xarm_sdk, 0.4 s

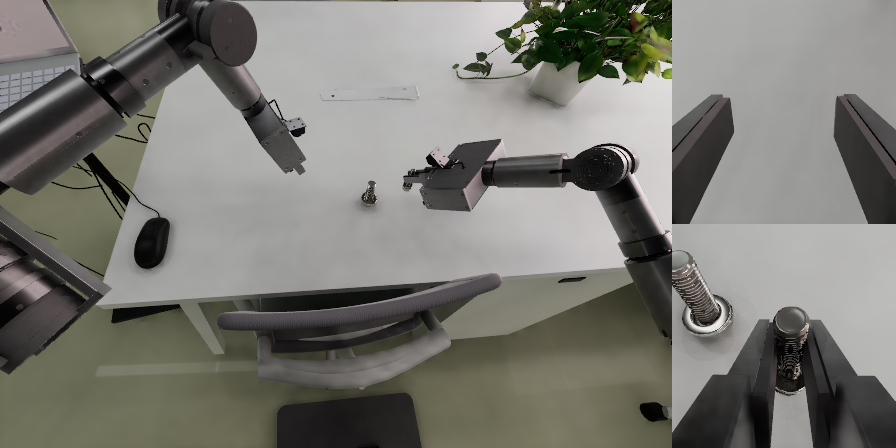R 606 -123 80, 54 54 -65, 71 -71 1, 9. L 638 116 104, 13 -34 -93, -91 -40 2, 37. Camera 207 97 560, 52 -9 -85, -10 -99 5
right.set_servo_cartesian([605.9, -122.9, 80.5, 179.4, -49.7, 45.5])
right.set_gripper_position(97)
left.set_servo_cartesian([638.1, 116.2, 104.3, 178.6, -21.4, -65.6])
left.set_gripper_position(393)

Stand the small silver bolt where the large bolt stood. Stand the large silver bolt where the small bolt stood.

right.set_gripper_position(24)
left.set_servo_cartesian([659.2, 205.1, 127.0, 180.1, -22.0, -65.7])
left.set_gripper_position(397)
